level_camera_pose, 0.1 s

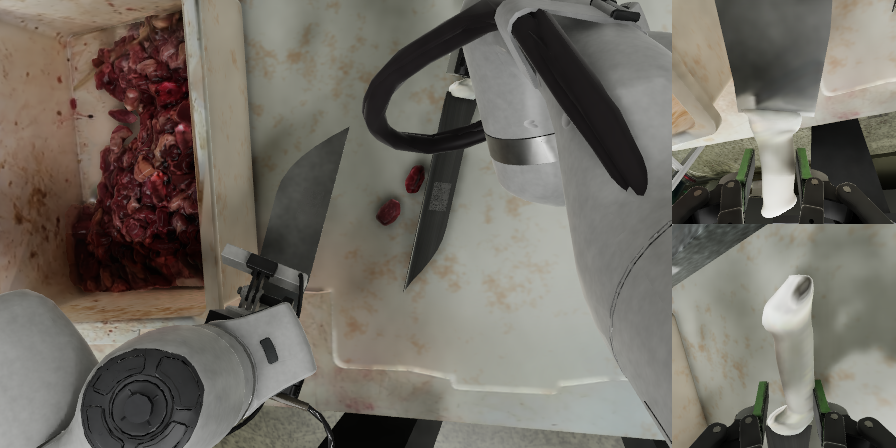R -61 789 129, -56 80 22, 79 59 -14, 42. L -288 653 -200, -22 96 -19, 94 15 -32, 41. Camera 841, -28 96 -7, 96 28 0
R485697282444580522579559486042 L428663200478596481594515468041

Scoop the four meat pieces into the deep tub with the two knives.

R483699281443579523579560487002 L429675202476596485593518469001
